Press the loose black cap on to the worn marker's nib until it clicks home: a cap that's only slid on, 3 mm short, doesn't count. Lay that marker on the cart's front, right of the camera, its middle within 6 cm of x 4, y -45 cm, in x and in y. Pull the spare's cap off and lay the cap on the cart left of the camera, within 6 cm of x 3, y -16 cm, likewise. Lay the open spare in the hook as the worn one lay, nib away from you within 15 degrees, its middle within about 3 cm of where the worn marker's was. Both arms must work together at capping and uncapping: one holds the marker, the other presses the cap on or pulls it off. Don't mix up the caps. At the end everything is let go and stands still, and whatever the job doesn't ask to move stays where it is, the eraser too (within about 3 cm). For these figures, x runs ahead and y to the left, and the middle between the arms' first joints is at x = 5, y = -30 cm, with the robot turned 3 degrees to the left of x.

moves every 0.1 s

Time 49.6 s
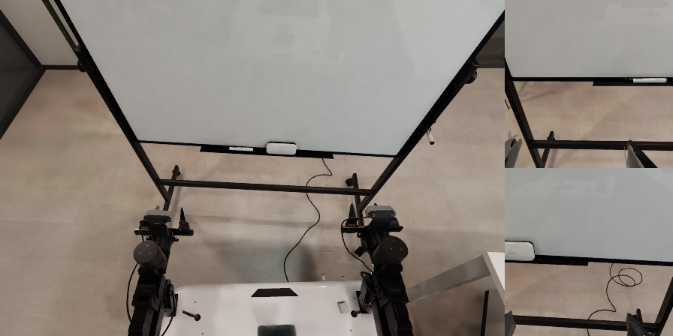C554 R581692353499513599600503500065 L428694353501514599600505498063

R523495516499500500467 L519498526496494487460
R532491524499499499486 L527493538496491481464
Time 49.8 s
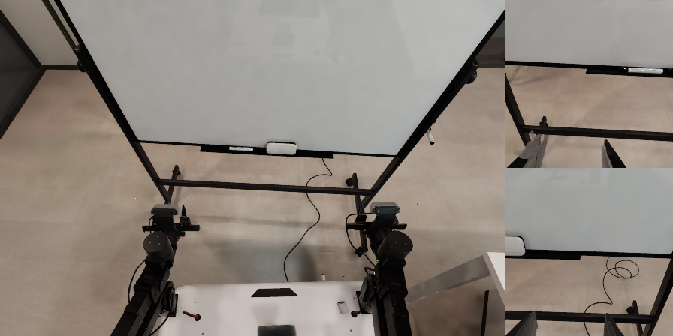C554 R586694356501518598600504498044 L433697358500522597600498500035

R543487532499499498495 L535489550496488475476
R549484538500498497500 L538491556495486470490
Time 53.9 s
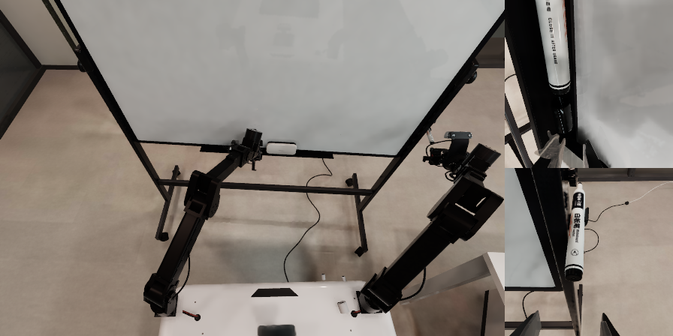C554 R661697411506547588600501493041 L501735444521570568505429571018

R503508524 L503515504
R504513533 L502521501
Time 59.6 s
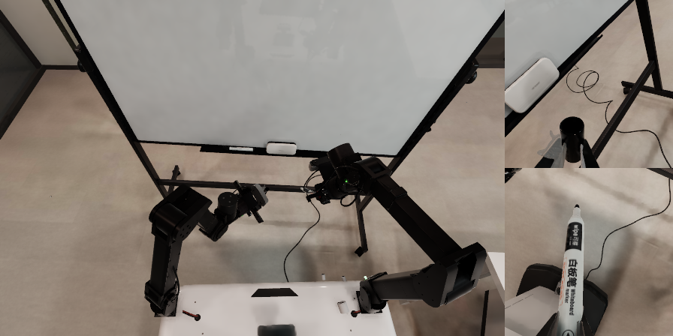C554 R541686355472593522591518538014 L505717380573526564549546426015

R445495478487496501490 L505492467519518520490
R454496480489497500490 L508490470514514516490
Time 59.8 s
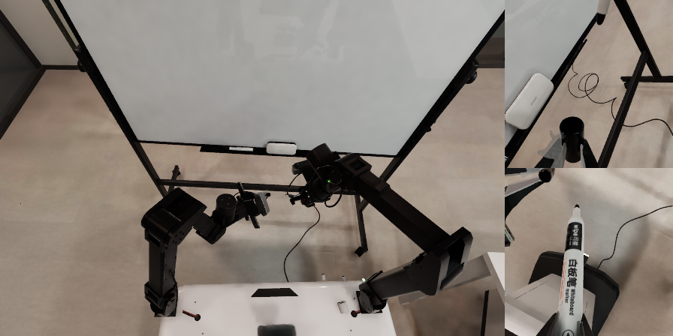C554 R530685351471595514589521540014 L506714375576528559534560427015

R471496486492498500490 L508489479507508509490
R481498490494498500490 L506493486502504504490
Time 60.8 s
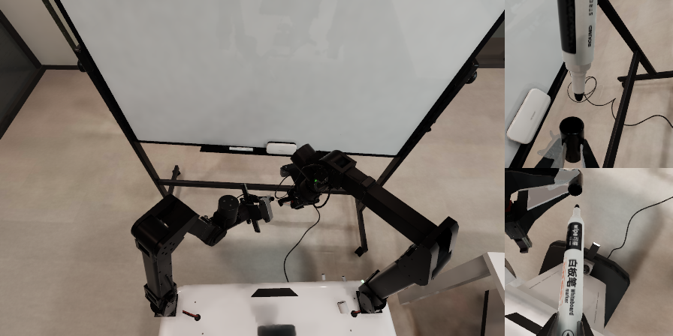C554 R524684348472596508589523540014 L509711370578530555527564428015

hold
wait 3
L502498497
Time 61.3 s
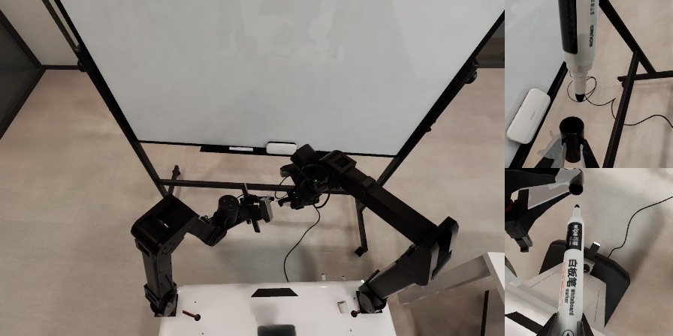C554 R524684348472596507589523540014 L509711370578530555527564428015

L505495494501501500490
L506493491
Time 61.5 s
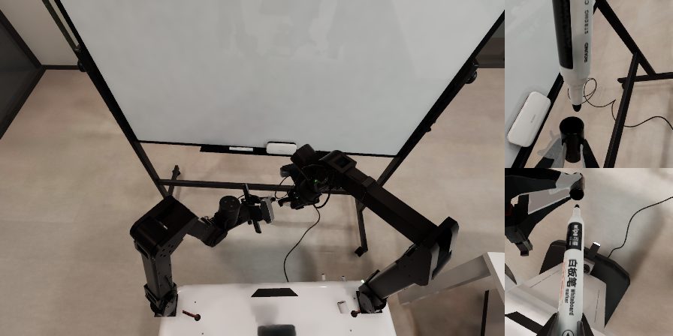C554 R524684348471596508589523540014 L510710369578529555526565428015

L506492491
L507490491
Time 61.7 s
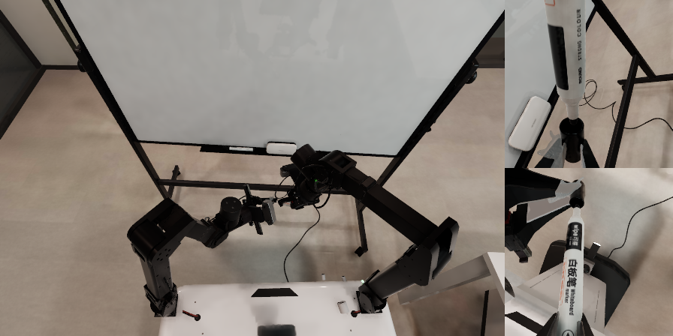C554 R524684348471596508589523540014 L512708367578529555525565429015

L507488490
R498501504501500500490 L508484490500500499490
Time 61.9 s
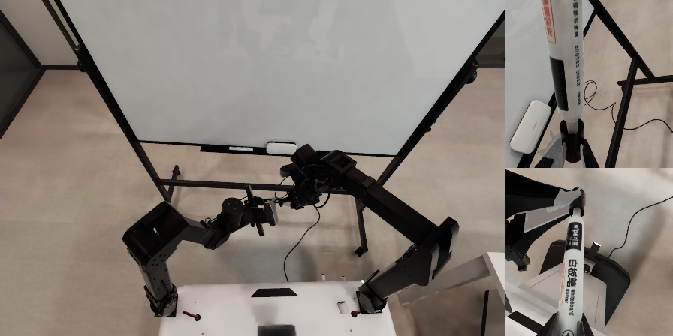C554 R524684348471595507589524540014 L513706365578529555526565429015

R497502507502500501490 L510481490501502497490
R496503511503500501490 L515472489504505493490
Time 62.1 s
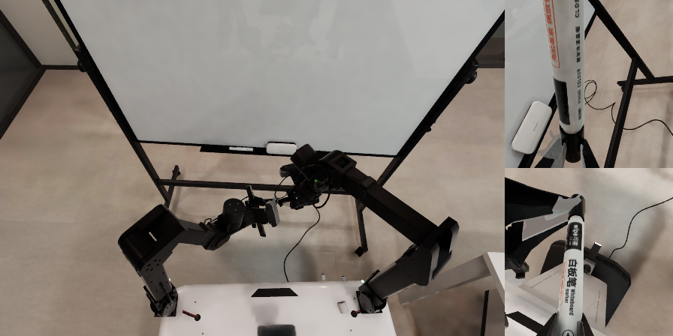C554 R524684348471595507589524540014 L513704364578530555526565429015

R494505514504500501490 L521461486508510489490
R492506516505500501490 L524457485509512487490
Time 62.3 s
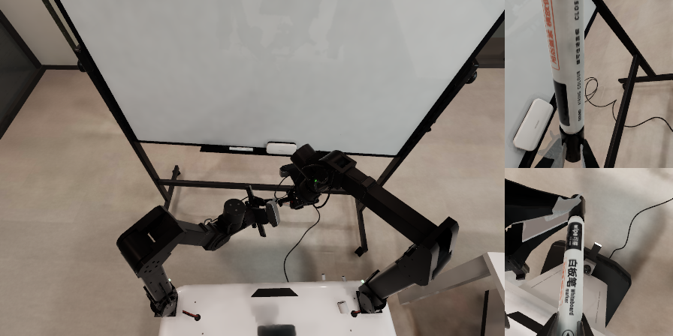C554 R523684348471595507588524540014 L513704364577531557527565429015

R491506518506501501490 L526453482510514485490
R492506518506501501490 L527453482509514485490
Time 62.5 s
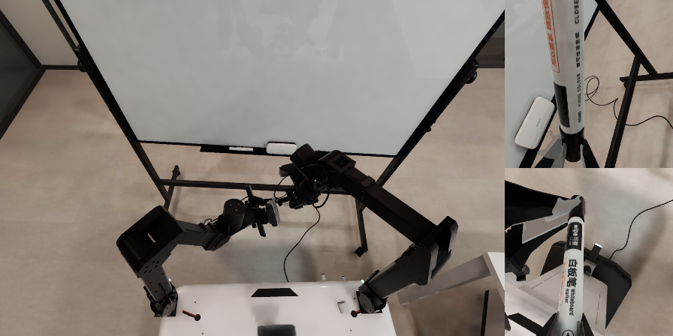C554 R523684348470595508588524540014 L513704364576531558527566430015

R493505517506501501490 L527454481509515485490
R495504513504501501490 L524462483507514487490
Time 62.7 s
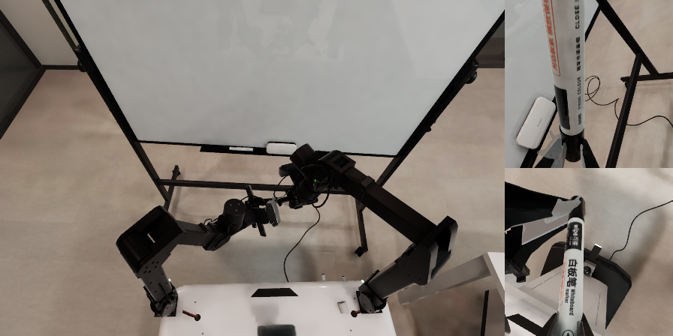C554 R523684348470595508588524540015 L513704364576530558527566430015

R497503510503501501490 L521468485506512489490
R499502506502500500490 L514481490503509493490
R500501503 L508493494501506496490
R502500500500500499490 L506497496500505497490
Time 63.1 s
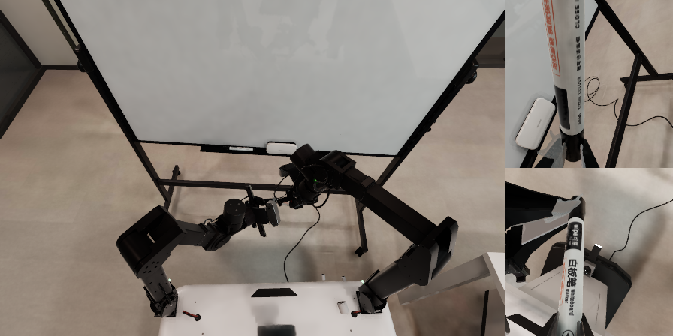C554 R523684348470595508588524540015 L513704364576530558527566430015

R503499498 L504501498499503499490
R503499498 L503501499
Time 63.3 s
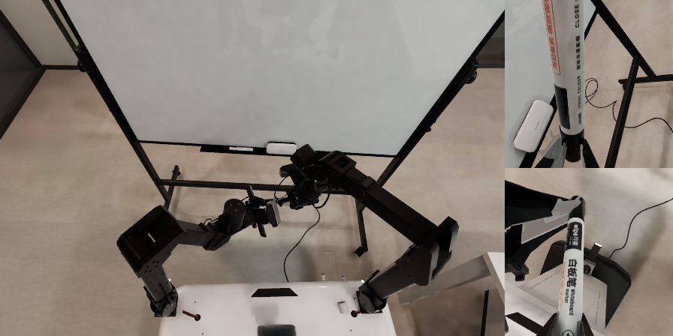C554 R523684348471595508588524540015 L513704364577530556526566429015

R502499500 L502500500
L502501499
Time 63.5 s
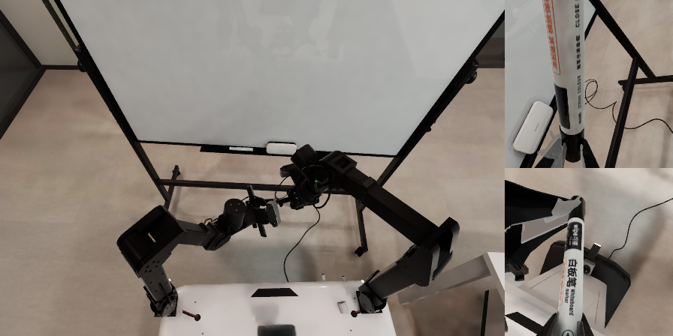C554 R524684348471595508588524540015 L514704364577530556526566429015

L502501499
L502501499
hold
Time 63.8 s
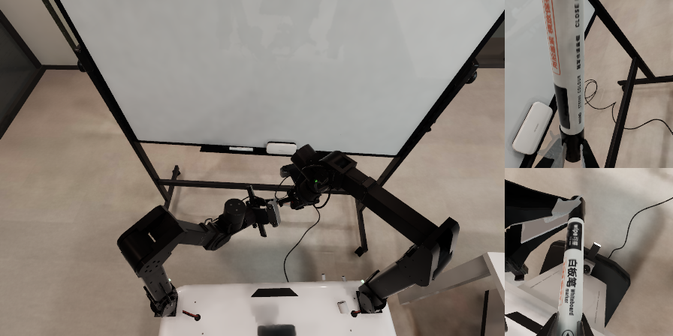C554 R524684348471595508589524540014 L514704364577530556526565429015

hold
hold
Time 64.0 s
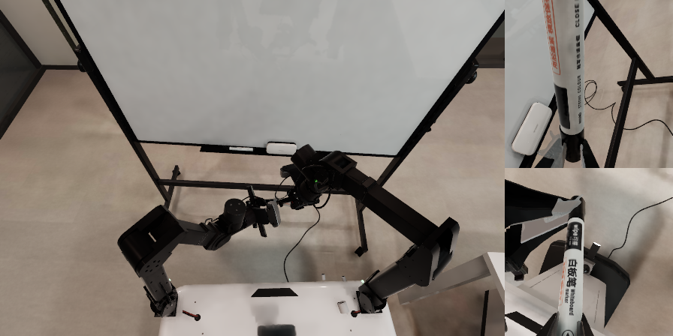C554 R524684348471595508589523540014 L514704363578530555526565429015

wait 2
L500500500500501500514
L500500500500501500513
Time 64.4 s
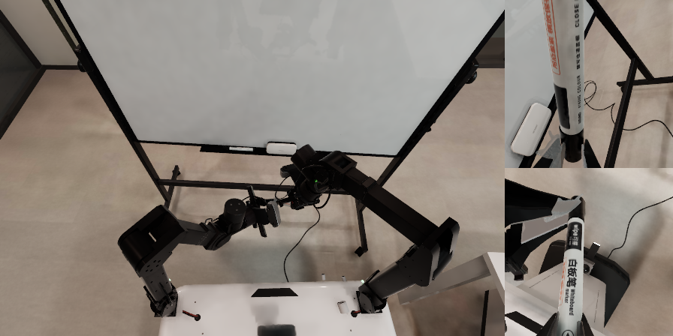C554 R524684348471596508589523540014 L514704363578530555525565428021

L500500500500500500510
hold
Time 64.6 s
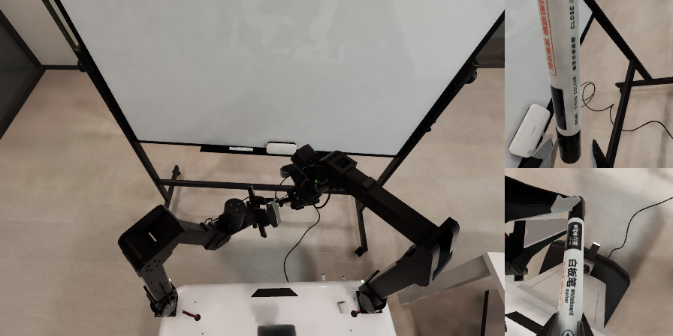C554 R524684348471595508589523540014 L514704363578530554525565428026

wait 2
R503496496 L493503502
R505491492500499500490 L488507503
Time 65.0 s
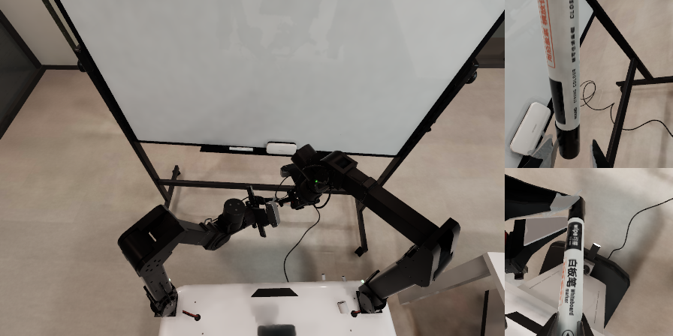C554 R524683347471595508588523540014 L513705364578530555526565428026

R509493483500491504490 L479512511497496496491
R511498477501483507490 L475514517495494492491
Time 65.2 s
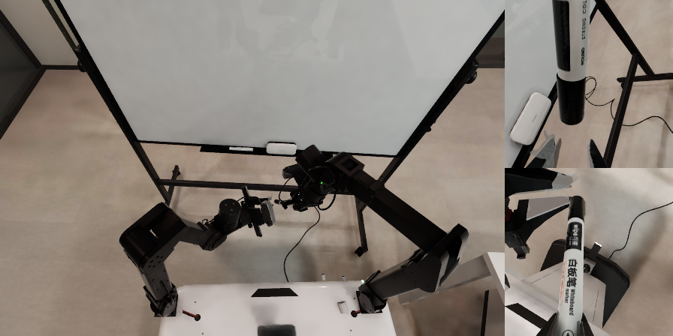C554 R526681344467594507585526546014 L508708366576530557529563428021

R511509473503473512490 L475512528489486483495
R508516473505466515490 L480508534484481477500
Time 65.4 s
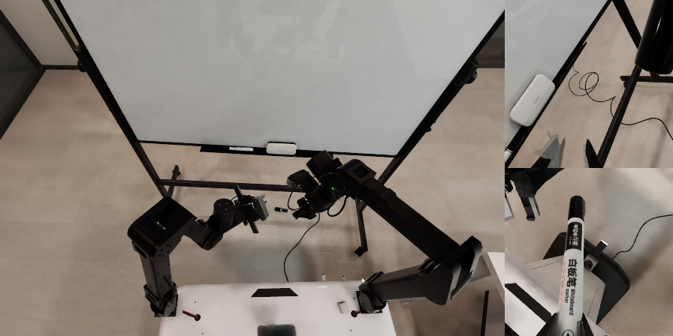C554 R529684339459591502574532560014 L503712371574527562542554427018

R506519473506462517490 L482505538482478473500
R505518473506461518490 L481505542481476473500
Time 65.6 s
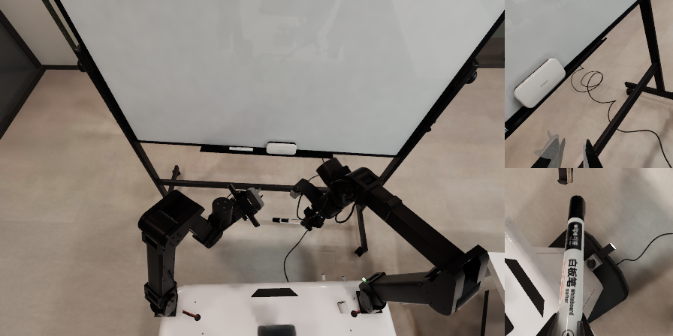C554 R531687334451587494555537575014 L500714378568523570560537429018

R505518472506461518490 L480506542481476473500
R505518471506461519490 L479507541481476473500
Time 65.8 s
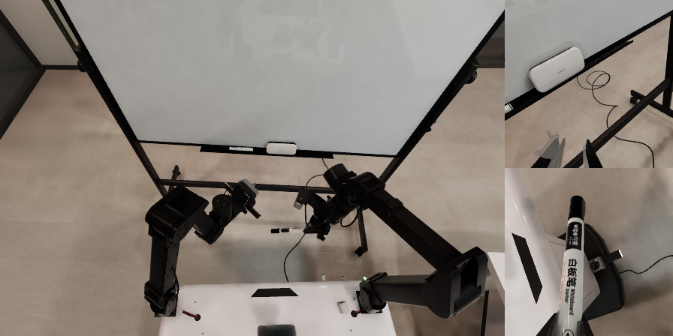C554 R533691330444581484532539587014 L496715386560520577575518436018

R506518469505461519490 L479508540480476473500
R507518468505461519490 L478509540480476473500
